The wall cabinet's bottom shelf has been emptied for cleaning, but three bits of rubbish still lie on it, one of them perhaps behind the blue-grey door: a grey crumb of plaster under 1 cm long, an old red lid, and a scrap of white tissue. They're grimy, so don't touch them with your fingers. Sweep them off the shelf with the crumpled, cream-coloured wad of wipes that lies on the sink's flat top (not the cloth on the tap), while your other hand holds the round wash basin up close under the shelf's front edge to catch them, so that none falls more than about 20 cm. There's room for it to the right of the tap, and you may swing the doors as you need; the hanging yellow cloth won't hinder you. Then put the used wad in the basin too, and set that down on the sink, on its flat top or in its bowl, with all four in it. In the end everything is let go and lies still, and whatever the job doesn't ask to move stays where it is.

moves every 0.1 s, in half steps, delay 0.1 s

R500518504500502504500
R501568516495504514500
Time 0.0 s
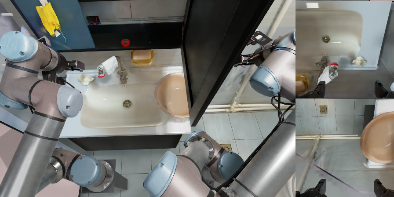C561 R600647373502588548400501501087 L417649371499589546400500499087

R495640530491508529500
R485718537484514547500
R463788533479520560500
R464742521482518551500
R442766503479522556500
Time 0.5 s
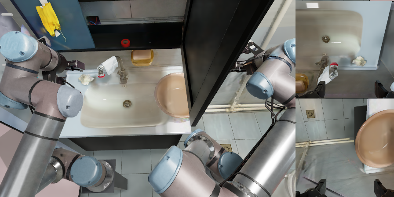C561 R598670377489590543401485506087 L417649371499589546400500499087

R417772483477524560500
R428716480480520548500
R413716466478520548500
R409690458480520544500
R417654459483516537500
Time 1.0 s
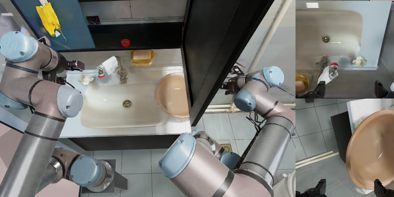C561 R588706375469588535410460520087 L417649371499589546400500499087

R439608469488512527500
R460566478492508517500
R479534488495504510500
R490516495
R496508498
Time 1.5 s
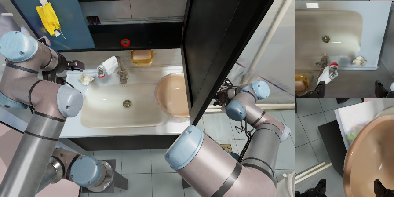C561 R579722371459585532418450527087 L417649371499589546400500499087

R498504500
hold
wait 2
L500502504
L500512518
L501524538500502498500
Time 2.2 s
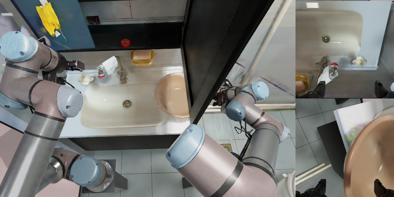C561 R579723371458585532418450528087 L417649371499589546400500499087

L501544562
L496562586502504496500
L491584606504506496500
L479604623505508494500
L466626632507508495500
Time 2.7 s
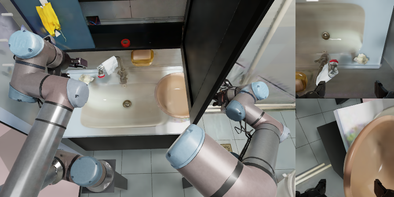C561 R579723371458585532418450528087 L417656381501588547400501500087

L450644634508510495500
L434662631510510495500
L419674619512510497500
L407684604512510497500
L394690583514510499500
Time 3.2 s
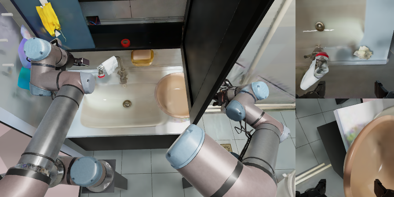C561 R579723371459585532418450528087 L409677401506586551400504505087

L388690562514510499500
L384686540516510499500
L386678518516510501500
L392666501516510501500
L401650485516508503500
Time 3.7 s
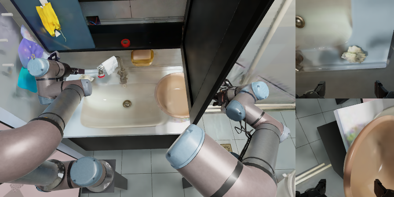C561 R579723371459585532418450528087 L393705410509582557401503511087

L414630476514508503500
L426610471514506503500
L442586471510504503500
L458562476508504503500
L473540484
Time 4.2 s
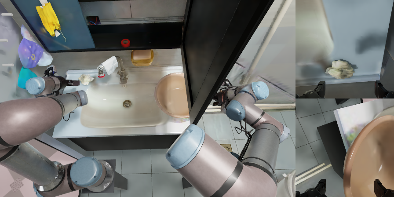C561 R579723371459585532418450528087 L380724407510578562401501514087

L485522491
L492512495
L496506498
hold
hold
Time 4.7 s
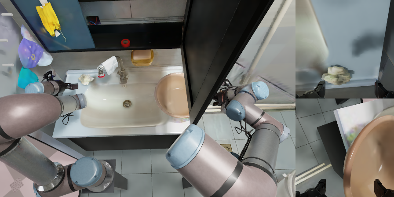C561 R579723371459585532418450528087 L378727406510577563401500515087

hold
L507504509
L512508519
L517510530500502500500
L521512538
L521512538500504500500
L521512538
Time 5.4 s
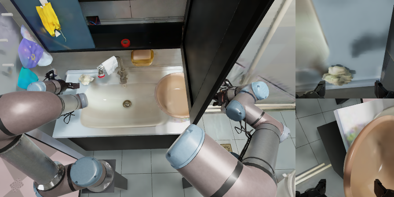C561 R579723371459585532418450528087 L379729408510577563401500516087

L523512540
L523512540500504500500
L523512540
L521512538
L519510536500504500500
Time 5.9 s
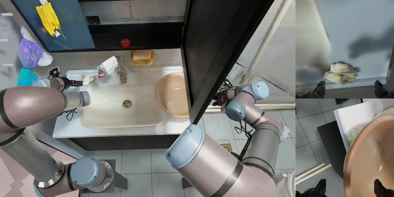C561 R579723371459585532418450528087 L383731414512577563402500518087

L517510534
L517508532
L514506527
L514506525502502500500
L512504521
